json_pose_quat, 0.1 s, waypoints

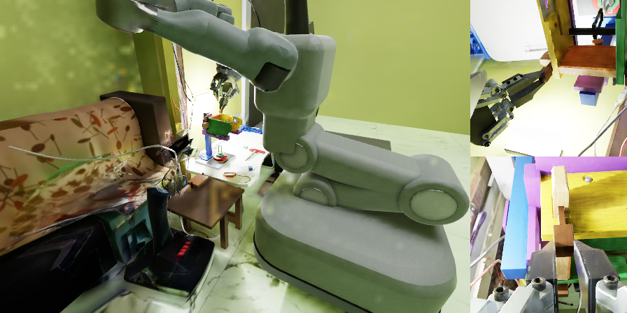R 376 -128 265, 4 56 -83, -100 5 -2, 13. L 292 -37 357, 20 -42 -88, 26 89 -37, 101. Camera -223 800 567, 44 -77 -46, -87 -49 -1
{"right": {"position": [0.376, -0.128, 0.265], "rotation": [0.220, -0.659, 0.692, 0.198], "gripper": 0.013}, "left": {"position": [0.292, -0.037, 0.357], "rotation": [0.126, 0.107, 0.965, -0.205], "gripper": 0.101}}

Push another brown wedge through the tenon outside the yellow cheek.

{"right": {"position": [0.376, -0.128, 0.260], "gripper": 0.000}, "left": {"position": [0.291, -0.037, 0.357], "rotation": [0.123, 0.106, 0.966, -0.201]}}
